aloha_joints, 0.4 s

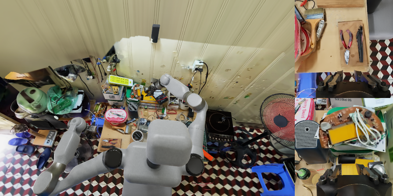R joints -146 -81 84 51 71 -12 -51, 610 93 172, -2 53 -85, 100 3 0, 34. L joints 141 -28 -97 -119 1 -1 79, 187 448 153, -1 -17 -99, -100 3 0, 26. Camera -97 41 1416, 47 2 -88, 9 -100 2
[2.457, -0.497, -1.692, -2.084, 0.010, -0.013, 1.381, 0.30, -2.540, -1.417, 1.464, 0.896, 1.235, -0.209, -0.899, 0.38]

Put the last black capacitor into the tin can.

[2.457, -0.497, -1.692, -2.084, 0.010, -0.013, 1.381, 0.31, -2.553, -1.428, 1.465, 0.888, 1.233, -0.208, -0.890, 0.70]
